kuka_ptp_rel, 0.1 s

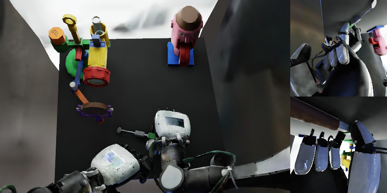R joints -36 -82 41 -94 -79 69, 363 -34 13, 20 73 -65, -96 29 3, 17, tips 43 88 59, 44 45 65, 24 70 -1, 38 69 -17, 50 68 -32. L joints 46 -47 23 -25 -29 74, 212 11 92, -45 -61 -65, 84 -54 -7, 30, tips 22 -96 76, 22 -37 77, 20 -72 15, 37 -71 4, 53 -69 -8. Camera 150 -3 854, 37 -2 -93, -3 -100 0

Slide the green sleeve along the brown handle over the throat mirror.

R: PTP_REL {A1 -0.07, A2 -0.01, A3 0.04, A4 -0.20, A5 0.02, A6 -0.01}
R: GRIP(41.8)
R: SET_thumb({thumb_x -0.2, thumb_y 2.3, thumb_z 0.6})
R: SET_index({index_x 0.0, index_y -2.3, index_z 0.7})
L: PTP_REL {A1 -2.12, A2 0.25, A3 0.74, A4 2.60, A5 3.75, A6 -1.42}
L: GRIP(36.9)
